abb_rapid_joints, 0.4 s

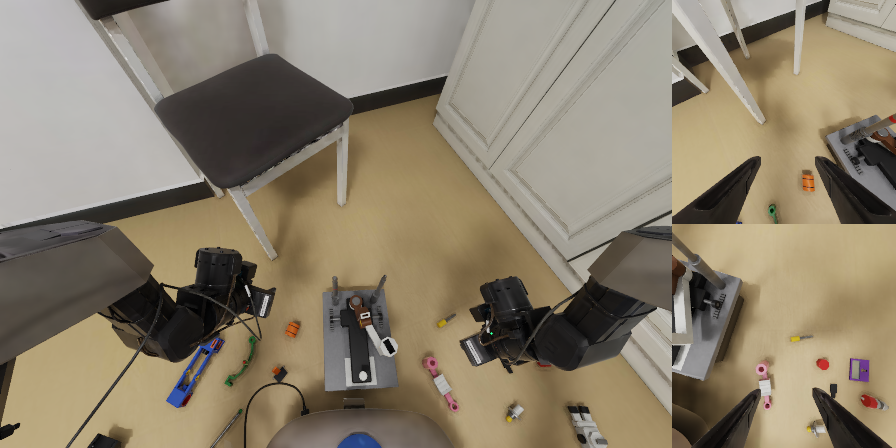R joints 14 128 -42 -30 -8 -9, 287 -263 215, 10 -1 -100, 33 -94 4, 49. L joints -16 125 -46 -48 5 7, 398 209 267, 48 -15 -86, -32 -95 -1, 53. Camera 230 40 823, 51 0 -86, -1 -100 0
T_ROB_R: MoveAbsJ [13.7,127.6,-41.7,-30.4,-8.0,-9.0], vmax, fine, tool0;
T_ROB_R: g_MoveTo 49.1;
T_ROB_L: MoveAbsJ [-15.9,125.0,-46.2,-47.9,4.7,7.4], vmax, fine, tool0;
T_ROB_L: g_MoveTo 53.1;

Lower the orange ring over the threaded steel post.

T_ROB_R: MoveAbsJ [15.0,136.9,-45.0,-32.3,-8.4,-9.6], vmax, fine, tool0;
T_ROB_R: g_MoveTo 48.3;
T_ROB_L: MoveAbsJ [-17.0,133.9,-49.6,-51.3,5.1,7.9], vmax, fine, tool0;
T_ROB_L: g_MoveTo 52.5;
